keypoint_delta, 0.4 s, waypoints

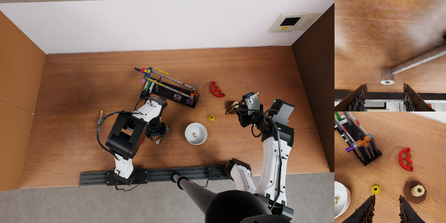R 317 729 257, -35 67 65, 88 0 47, 25. L -52 917 148, 5 87 -49, 99 1 12, 39. Camera 949, 0 95 31, 100 0 0

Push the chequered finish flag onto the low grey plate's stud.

R500500500496500498504500502 L500514492507500501499501499
